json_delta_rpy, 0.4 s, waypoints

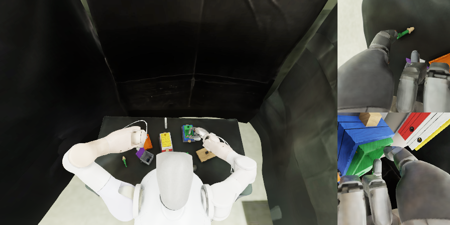R 529 -147 66, 10 70 -71, -99 15 0, 16, tips -42 -84 196, -40 -105 194, -22 -78 97, -3 -80 91, 16 -85 80. L 356 277 245, 7 77 -63, 49 -58 -65, 44, tips -48 71 197, -46 125 198, -25 78 97, -3 80 93, 15 86 83. Camera -113 10 1352, 56 0 -83, 0 -100 -1

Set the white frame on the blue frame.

{"right": {"position": {"x": -0.3, "y": -2.7, "z": -0.1}, "rotation": {"roll": -0.1, "pitch": 0.0, "yaw": -0.1}, "grip": 0.27, "thumb": {"thumb_x": -2.0, "thumb_y": 3.4, "thumb_z": 1.5}, "index": {"index_x": -1.5, "index_y": -4.4, "index_z": 1.9}}, "left": {"position": {"x": -0.1, "y": 0.1, "z": -0.1}, "rotation": {"roll": 0.0, "pitch": -0.1, "yaw": 0.0}, "grip": 0.47, "thumb": {"thumb_x": 0.2, "thumb_y": 0.4, "thumb_z": -0.1}, "index": {"index_x": 0.0, "index_y": -0.1, "index_z": 0.0}}}
